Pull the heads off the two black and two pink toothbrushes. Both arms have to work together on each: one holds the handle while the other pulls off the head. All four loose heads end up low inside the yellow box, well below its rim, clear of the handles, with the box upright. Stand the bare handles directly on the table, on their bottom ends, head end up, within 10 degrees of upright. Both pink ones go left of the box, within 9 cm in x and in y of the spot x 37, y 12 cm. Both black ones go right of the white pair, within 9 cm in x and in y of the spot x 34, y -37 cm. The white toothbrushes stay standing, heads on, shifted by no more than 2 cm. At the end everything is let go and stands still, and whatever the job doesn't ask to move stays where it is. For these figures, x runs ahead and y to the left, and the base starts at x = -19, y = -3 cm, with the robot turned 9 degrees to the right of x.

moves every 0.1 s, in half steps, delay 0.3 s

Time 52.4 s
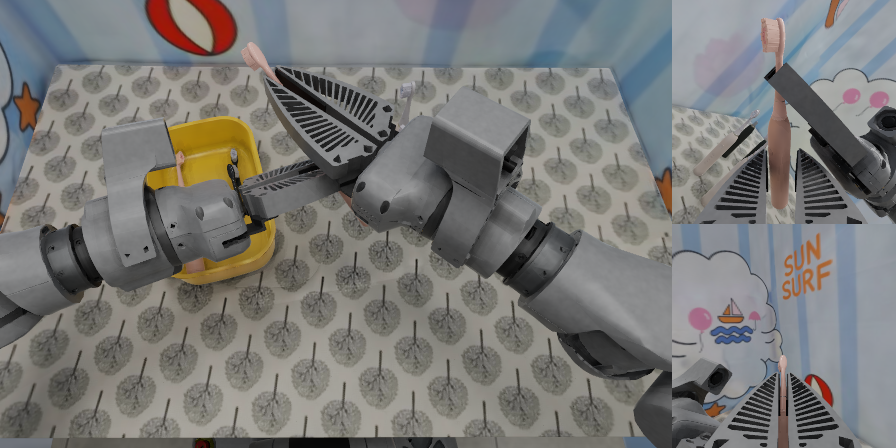C566 R486574318422500563563505578009e593582189 L505592307591508540533429438026e409571192 E500542

L500500500500500500475
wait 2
R497496504
R493492507
R486484514
R483476518
R480468521 L505502495
R478468523 L505502497
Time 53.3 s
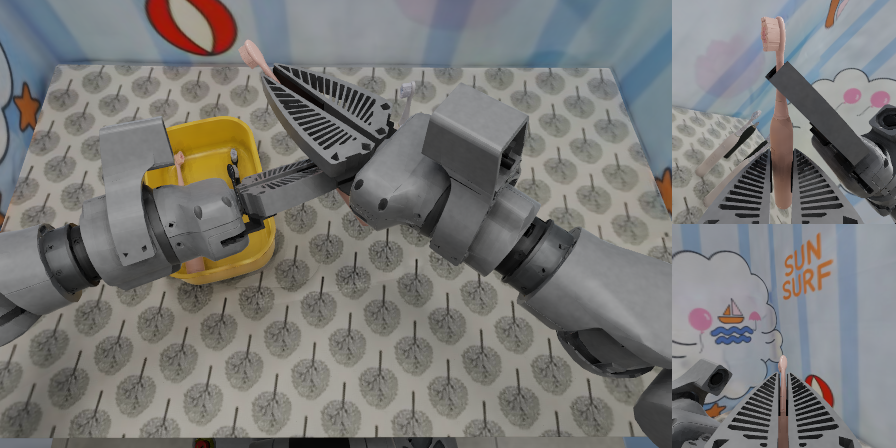C566 R484573319422500563563505578009e592582191 L504591308591508541534429438026e409571192 E500542

R478488523496502497491 L487500492
R483508528492506497491 L470498487
R483524542487510494491 L445498491501494506490
R481534554483514493492 L430500497502490511490
R482526550485512494492 L440504496503492509490
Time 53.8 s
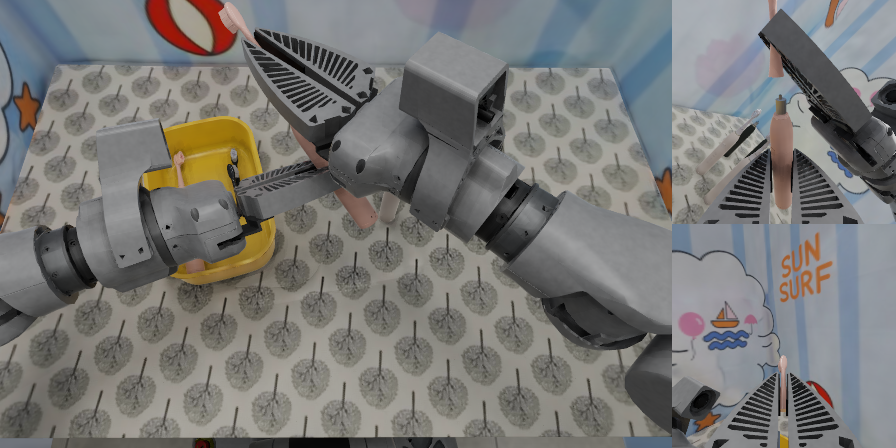C566 R481569325424502565565506576009e588582197 L502592306591508540534429438026e407570190 E500542

R479530541485512494492 L441506505504488513490
R477540541481514493492 L433504516505482517490
R474542538481514493492 L435504516505482517490
R472546520483514493492 L437508516505484517490
R469556501481514493492 L432508518507482519490
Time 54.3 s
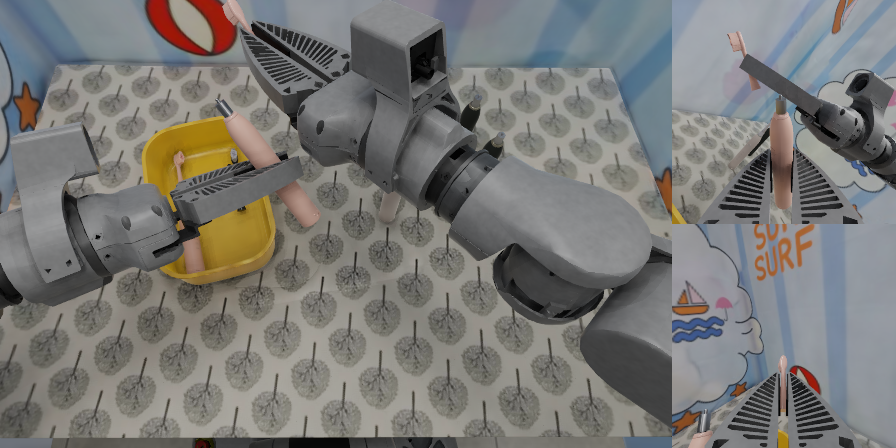C566 R477579337434518573575513565009e578583204 L485591308585516551548436440026e402569183 E500542

R467560493481512493492 L430508519507482519490e497504469
R466560486481512493492e430508493 L434508518505482519490
R467564480481514493492e425508486 L438508518505482517490
R465568476481514493492 L436508518505482519490
R475546482487508494492 L457506513504488513490
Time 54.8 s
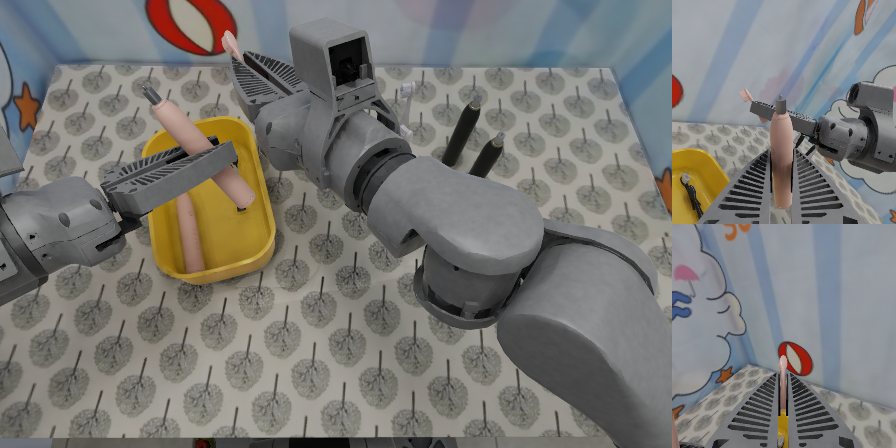C566 R472593339446534577584517552009e565584207 L468592313572525564567449446026e399569175 E500542

R476544484487508494492 L457512513504488511490
R475558482485512494492 L440520519506484515490
R465566476483512493492 L430522521507482519490
R476542486489508494492 L455514513504488513490
R478538488489506494492 L457518513504488511490
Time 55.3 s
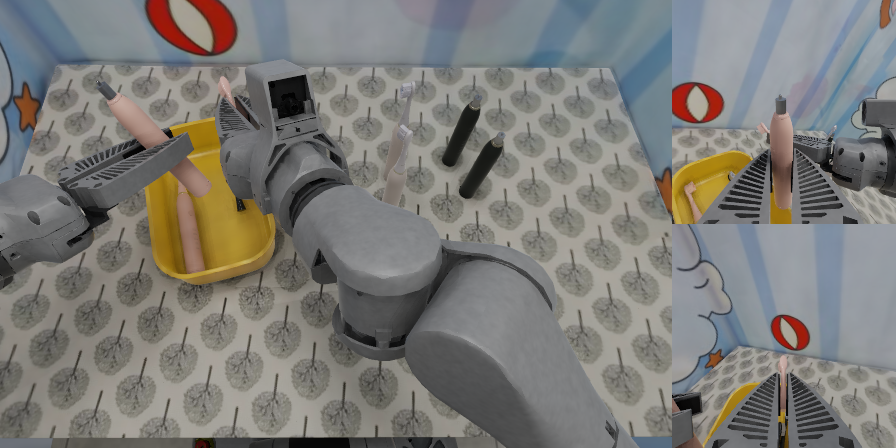C566 R466607335457547577590519539009e551585205 L454595317559531574579460454026e399569170 E500542

R479548491487508494492 L442526519506486515490
R472556487487508494492 L434532520507482517490
R479536491491506494492 L453524515504488513490
R482528499494504497492 L455524513504488511490
R483534505494502497492 L440530519506484515490
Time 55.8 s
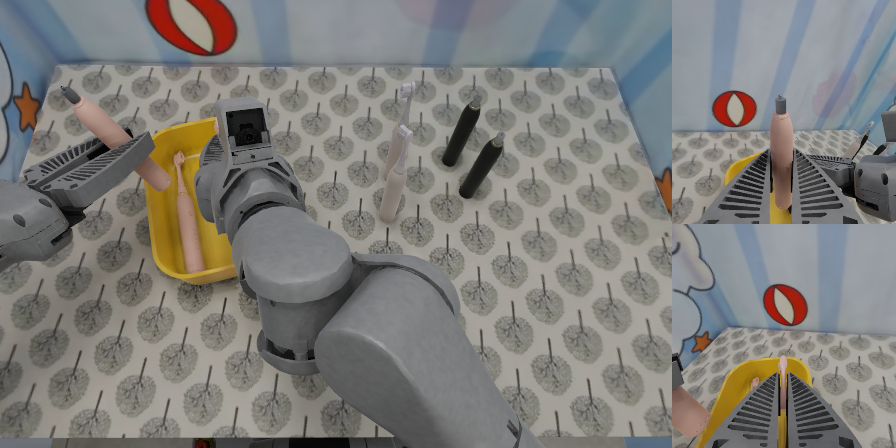C566 R461621332466559573594518529009e540583204 L440601321545534582589474463026e399570167 E500542

R483542507494500497492 L434536518507482517490
R485526508 L455524513504488513490
R488522510498500498492 L457526513504488511490
R486528512496500497492 L446532522506484515490
R484532514496498497492 L440538523506484515490
